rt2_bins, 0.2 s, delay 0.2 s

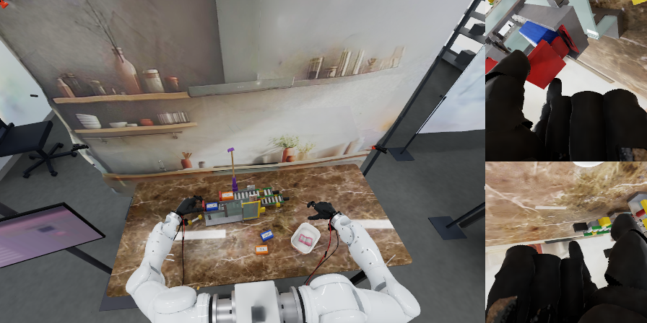R 463 -363 145, 15 80 -58, -98 18 0, 51, tips -7 -107 213, 5 -178 200, -24 -127 100, -12 -129 91, 9 -120 82. L 563 246 136, 8 -95 -29, 99 9 -4, 37, tips -29 117 205, -17 161 197, -28 125 101, -16 122 93, 2 118 86. Camera -85 28 1237, 66 -3 -75, -7 -100 -2

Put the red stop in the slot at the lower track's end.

0 128 128 128 128 128 128 111 128 128 128 128 128 128 128 128 128 128 128 128 128 128 128 130 127 126 125 127 129 255 128 128 128 128 128 128 128 128 128 128 128 128 128 128 128
